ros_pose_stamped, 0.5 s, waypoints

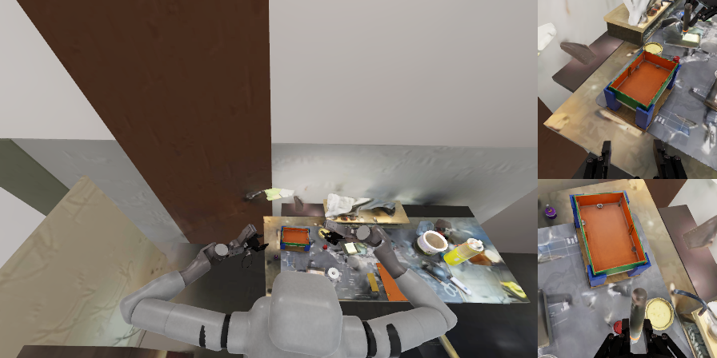R 450 -210 152, 35 48 -81, 92 -33 21, 15. L 410 126 159, 48 -73 -50, -84 -55 0, 49. Camera -63 66 1197, 65 3 -76, 4 -100 -1
right_pose: {position: {x: 0.4497, y: -0.2098, z: 0.1522}, orientation: {x: -0.760, y: -0.571, z: -0.299, w: 0.088}}
right_gripper: {position: 0.0153}
left_pose: {position: {x: 0.4101, y: 0.1257, z: 0.1591}, orientation: {x: 0.760, y: -0.413, z: 0.442, w: 0.238}}
left_gripper: {position: 0.0495}

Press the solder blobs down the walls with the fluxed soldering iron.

right_pose: {position: {x: 0.4588, y: -0.3389, z: 0.1050}, orientation: {x: -0.843, y: -0.470, z: -0.253, w: 0.059}}
right_gripper: {position: 0.0000}
left_pose: {position: {x: 0.4099, y: 0.1255, z: 0.1589}, orientation: {x: 0.760, y: -0.413, z: 0.442, w: 0.238}}
left_gripper: {position: 0.0497}
